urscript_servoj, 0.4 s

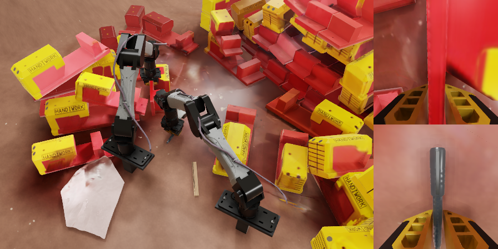R joints 62 162 134 -57 7 59, 262 204 13, 14 1 -99, 5 -100 0, 12. L joints 22 133 91 -36 -3 -14, 438 450 85, 19 15 -97, 59 -81 -1, 16. Camera -548 -336 1110, 59 34 -73, 51 -86 0
servoj([1.0897, 2.8360, 2.3352, -1.0015, 0.1269, 1.0363]) # right
rq_move(222) # right
servoj([0.3861, 2.3131, 1.5927, -0.6226, -0.0555, -0.2397]) # left
rq_move(212) # left

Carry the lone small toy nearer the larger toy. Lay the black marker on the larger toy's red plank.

servoj([1.0878, 2.7239, 2.2417, -0.9650, 0.1278, 1.0346]) # right
rq_move(254) # right
servoj([0.3608, 2.2772, 1.6277, -0.7226, -0.0499, -0.2485]) # left
rq_move(255) # left
